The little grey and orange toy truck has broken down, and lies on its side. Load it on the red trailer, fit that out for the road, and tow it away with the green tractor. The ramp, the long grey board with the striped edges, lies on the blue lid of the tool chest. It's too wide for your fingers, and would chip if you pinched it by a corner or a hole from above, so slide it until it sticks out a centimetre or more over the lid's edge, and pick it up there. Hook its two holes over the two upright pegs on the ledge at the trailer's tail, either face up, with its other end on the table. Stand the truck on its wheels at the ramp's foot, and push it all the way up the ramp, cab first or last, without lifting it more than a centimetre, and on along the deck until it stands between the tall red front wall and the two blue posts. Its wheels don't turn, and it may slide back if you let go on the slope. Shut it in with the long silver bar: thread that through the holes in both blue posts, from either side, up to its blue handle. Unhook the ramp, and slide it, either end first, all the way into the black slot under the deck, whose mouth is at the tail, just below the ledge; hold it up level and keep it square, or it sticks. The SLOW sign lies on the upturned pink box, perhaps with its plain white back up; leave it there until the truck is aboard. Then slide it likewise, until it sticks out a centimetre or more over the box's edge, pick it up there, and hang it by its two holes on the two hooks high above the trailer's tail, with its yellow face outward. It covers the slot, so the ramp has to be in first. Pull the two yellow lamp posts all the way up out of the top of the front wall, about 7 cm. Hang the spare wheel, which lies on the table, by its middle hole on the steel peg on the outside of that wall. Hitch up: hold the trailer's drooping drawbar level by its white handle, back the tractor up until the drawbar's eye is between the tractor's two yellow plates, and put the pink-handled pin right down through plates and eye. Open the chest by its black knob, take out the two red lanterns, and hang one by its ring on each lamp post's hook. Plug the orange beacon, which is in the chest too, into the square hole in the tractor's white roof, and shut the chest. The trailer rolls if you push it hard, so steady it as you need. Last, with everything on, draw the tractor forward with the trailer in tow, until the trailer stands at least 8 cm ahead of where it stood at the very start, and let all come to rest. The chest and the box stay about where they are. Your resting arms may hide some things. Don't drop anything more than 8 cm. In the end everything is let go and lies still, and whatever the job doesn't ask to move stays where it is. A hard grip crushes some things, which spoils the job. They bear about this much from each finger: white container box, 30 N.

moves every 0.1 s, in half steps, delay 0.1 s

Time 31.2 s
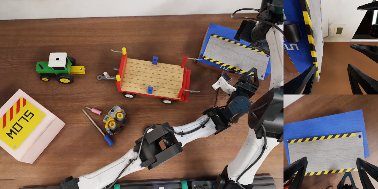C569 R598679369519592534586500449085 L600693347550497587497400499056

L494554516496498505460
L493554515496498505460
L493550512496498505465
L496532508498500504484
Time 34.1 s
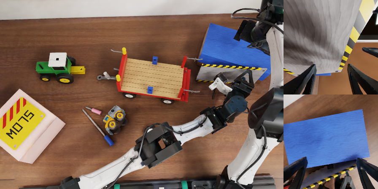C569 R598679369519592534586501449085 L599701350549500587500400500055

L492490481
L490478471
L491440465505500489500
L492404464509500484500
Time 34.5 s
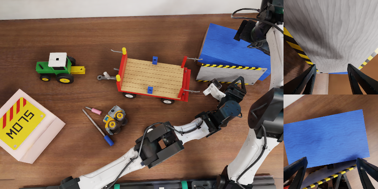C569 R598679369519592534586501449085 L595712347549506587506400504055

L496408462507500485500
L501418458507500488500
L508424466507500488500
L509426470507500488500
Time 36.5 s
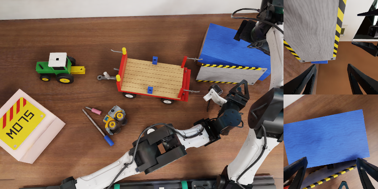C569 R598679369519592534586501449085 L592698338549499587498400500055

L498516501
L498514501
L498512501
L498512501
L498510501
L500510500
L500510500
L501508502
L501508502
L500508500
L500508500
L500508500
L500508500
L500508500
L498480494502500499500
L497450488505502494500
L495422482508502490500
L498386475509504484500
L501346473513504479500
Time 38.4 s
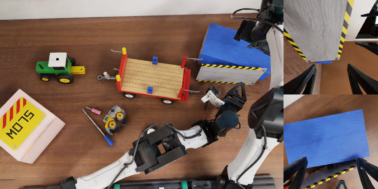C569 R598679369519592534586501449085 L591701337549501587501400500055

L504352478513504479500
L501354477515502480500
L490368490520500494488
L482372498525496505488
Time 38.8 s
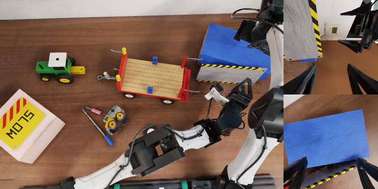C569 R598679369519592534586501449085 L591686335550492586495400494049

L475368512533492513495
L468364527540488519500
L463372535542486527500
L458378545543484531500
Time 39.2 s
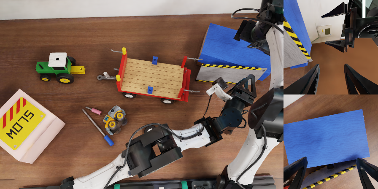C569 R598679369519592534586501449085 L589677336548486586505402481044

L457376547544484533500
L461370541546486532500
L455366538544488533500
L451366538543486534500
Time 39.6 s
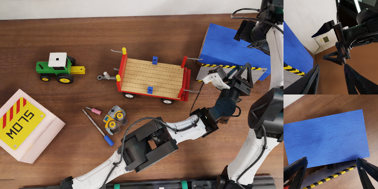C569 R598679369519592534586501449085 L583669345545480587530412464044

L435376540536486536500
L422396539529484539500
L440420526519488528500
R498504494498512501460 L436436524511488527500
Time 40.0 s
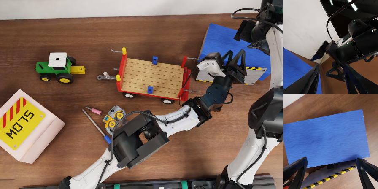C569 R598679369519592534586501449085 L575661351542477588548423457044

R495508489499522503460 L431450523506488530500
R498508489499526503476 L431450520505490525500
R497508485498534501494 L420440528506488523500
R493506483498540501500 L415440529505486525500
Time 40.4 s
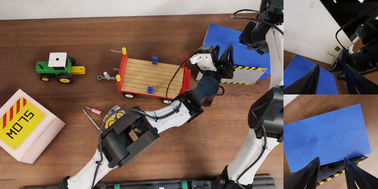C569 R598681367521593530580502440041 L564662356540487591566435462044

R490506485498536501500 L425444522503488522500
R491508487499540503500 L422444524504486524500
R493510486499542503500 L416448526504484527500
R492510488500538500500 L422450524503486522500
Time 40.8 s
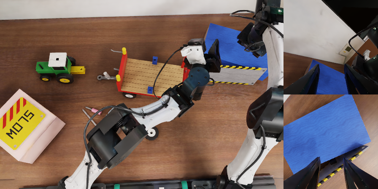C569 R596681365523594525569503427041 L555662361535495593577445468044

R490512490500540500500 L417450528504484524500
R491516487498542501500 L413452528504484527500
R492516488498538501500 L421452523504486524500
R493518490498540501500 L416450526504484524500
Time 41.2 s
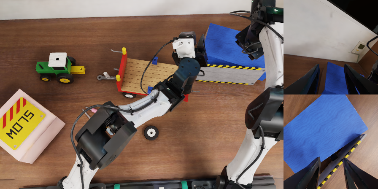C569 R595682362525595520553504415041 L544663366529502596588459475044

R490518490498542501500 L412452527504482527500
R491516494499538498500 L420454521504482524500
R492512496502540499500 L412452524505482525500
R492508496502542499500 L409454526503480529500
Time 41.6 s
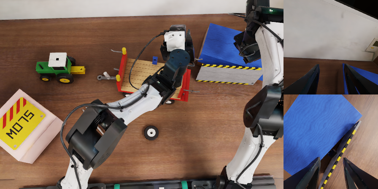C569 R593686358526596511534502406041 L532664371520509598595475483044

R494504499502538499500 L415454521504482527500
R494506502503538498500 L414452523505480525500
R493506500503538498500 L419450519504482524500
R493506500503534498500 L423452519504484524500
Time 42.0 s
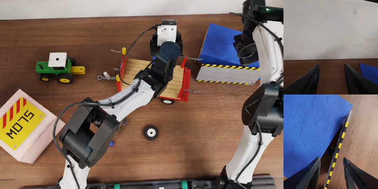C569 R592687355526597505514501401041 L521665376510514598599492491044

R495502503502528496500 L436448512507486517500
R496502505502522496500 L445444508508488512500
R496502505502518496500 L451444507507490510500
R496502505502516496500 L453444506507490507500
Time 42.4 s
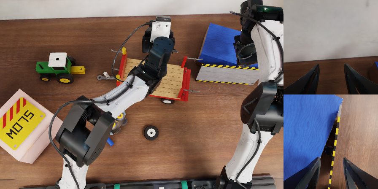C569 R591688354525597501501501400041 L514666379504516599600503495044

R496502505502514496500 L456442506509490506500
R496502508502512496500 L459440504508490504500
R495502506501510497500 L463442503508490504500
R495502506501508497500 L463438503508490502500
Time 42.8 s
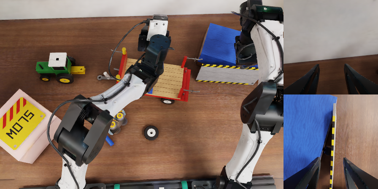C569 R591688353525597499494501400041 L510667381500518598600509498044

R494504509501508497500 L463436503510492500500
R494502509501506497500 L466434504512492499500
R495502511 L472434502511494498500
R495500511 L477434499511494495500
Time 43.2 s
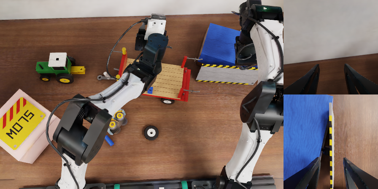C569 R591688353525597498490500401041 L508668381498518598599512499044

R495500511 L482434498510494493500
R495500511 L482434498512494492500
R496502508 L482432498512494492500
R499500506 L484436499512496492500
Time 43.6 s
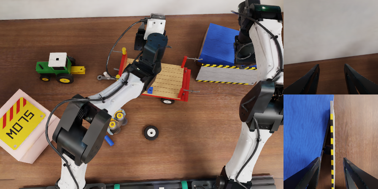C569 R590688354525597498490501401041 L507665381497517598599513501044

L488452501508498494500
R504498499 L497476502
L501496502
L503506501
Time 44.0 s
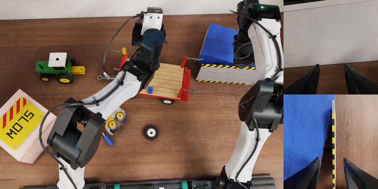C569 R590688354526597498490501401041 L505659381496513599599510502044

L503506501
L503506501
L503504501
L503504501
L503504501
L503504501
L503504501
L503504501
L503504501
L503504501
L503504501
L503504501
L503504501
L503504501
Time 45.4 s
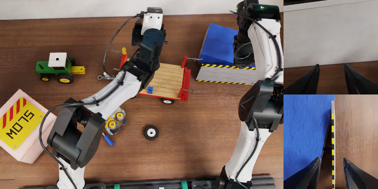C569 R590689354526597498490500401041 L505658381496513599599510502044

L503504501
L503504501
R502510499496498501500 L503504501
R502522496491498501500 L501504502
R505532497488498503500 L500506500
R505542497485498503500 L500506500
R504540499488498503500 L500506500
R506536501492498503500 L500506500
R507530500494498502500 L500506500
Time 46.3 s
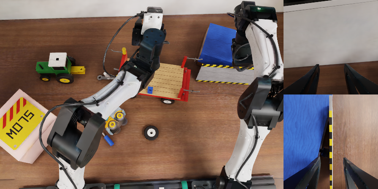C569 R590692353526596492491495401041 L505658381496513599599510502044

R508532497492498503500 L500506500
R510532500492500503500 L500506500
R508534502492500503500 L500506500
R510538500492500503500 L500506500
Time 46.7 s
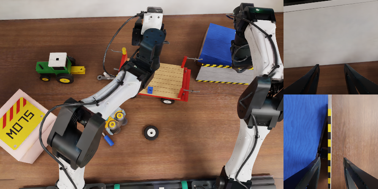C569 R590694352526596491492492401041 L505658381496513599599510502044

R510534500495500503500 L500506500
R510528500 L500504500
R509522499 L500506500
R508518502 L500504500
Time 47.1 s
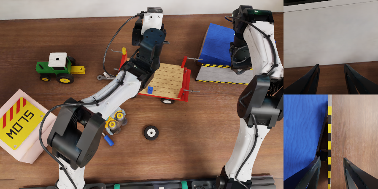C569 R590697352525596490493491401041 L505658381496513599599510502044

R507518500 L500504500
R508518502497502502460 L500504500
R506516501497502502460 L500504500
R503512501497502502485 L500504500
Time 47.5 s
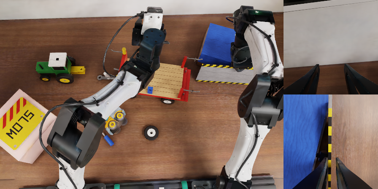C569 R591698352525596489492491401004 L505658381496513599599510502044

R500510500
R501510502
R501510502
R501510502
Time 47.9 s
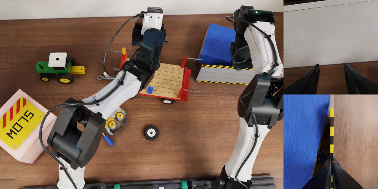C569 R591698352525596489493491401004 L505659381496513599599510502044

R500510500
R501510502
R500510500
R500510500
R500510500
R500510500
R500510500
R502492492501500502496
R504472481
R502456467503498501496
R501438463508494502496
R495422457513484501496
R490404461522474500496
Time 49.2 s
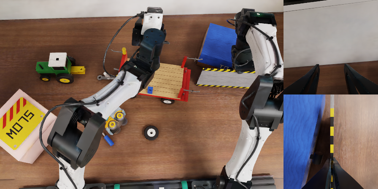C569 R591696347524596487495487401004 L505659381496513599599510502044

R483394461526464499496
R481392458524458500496
R477398453522454500496
R475402449520450501496
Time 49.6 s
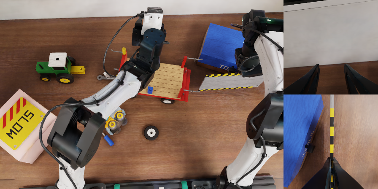C569 R590686341524597498510496401004 L505659381496513599599510502044

R474404448521446498496
R472404449521444498496
R473414458522444493496
R474426465521442488496
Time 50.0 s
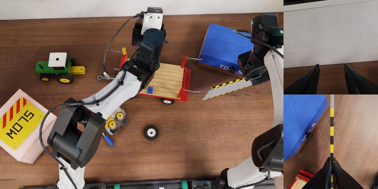C569 R588673332522597513536504407004 L505659381496513599599510502044

R477444477519444482496
R477452484516444477496
R482460491515446473496
R488464493516448467496
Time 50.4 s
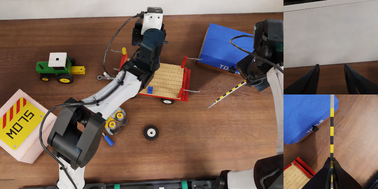C569 R585670330523594526560507420004 L505659381496513599599510502044

R494464495518452466496
R495464493517452464496
R495464496516454463496
R495466496516454463496
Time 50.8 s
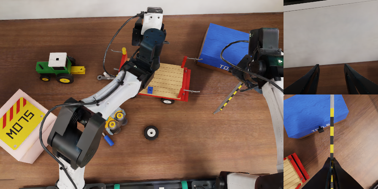C569 R584669331528588538578502437004 L505659381496513599599510502044

R495466496516454463496
R495466493516454463496
R494464495517452462496
R492464496517452462496
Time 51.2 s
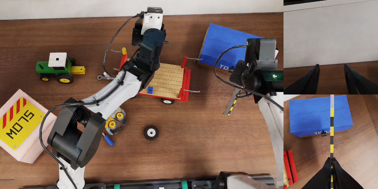C569 R584669333531581549589494454004 L505659381496513599599510502044

R491466494516452463496
R489466495516452463496
R488468496516452463496
R486468497515452465496
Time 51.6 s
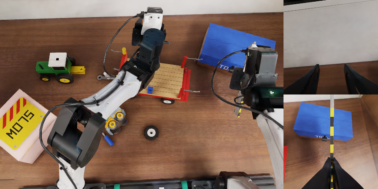C569 R584668334531571564595479477004 L505659381496513599599510502044

R486470497515452465496
R484470499515452465496
R486472497515452465496
R486470497516452467496
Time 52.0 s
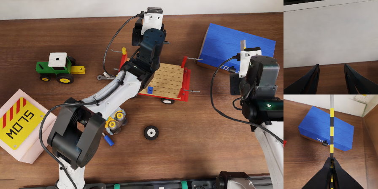C569 R582667335525562574593464498004 L505659381496513599599510502044

R486470497516452467496
R483470500516450467496
R479470502518448466496
R477472501518448466496
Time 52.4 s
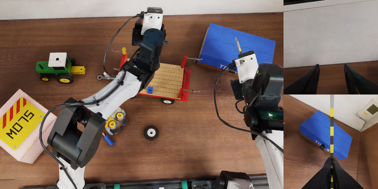C569 R583667336518555582585450515004 L505659381496513599599510502044

R476476504520450465496
R474478508520450465496
R475486512520454462496
R475492517520458462496
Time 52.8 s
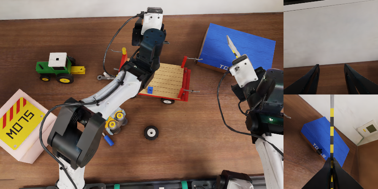C569 R582667339508546589571435527004 L505659381496513599599510502044

R477502520517464464496
R482512520515470468496
R485514520514476471496
R485512520514480474496
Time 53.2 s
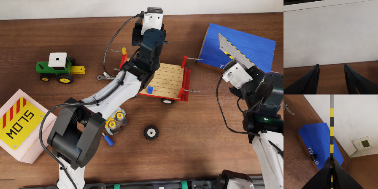C569 R581670343502539592556423531004 L505659381496513599599510502044

R487512521512484475496
R487512521513484477496
R486512522513486477496
R485512520513486477496
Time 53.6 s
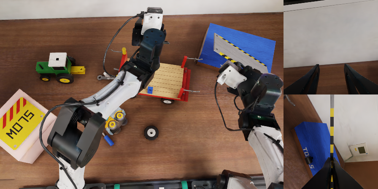C569 R581675347501534594544415530004 L505659381496513599599510502044

R487512521513486477496
R487510521514486478496
R486512522514484478496
R485512520513484477496
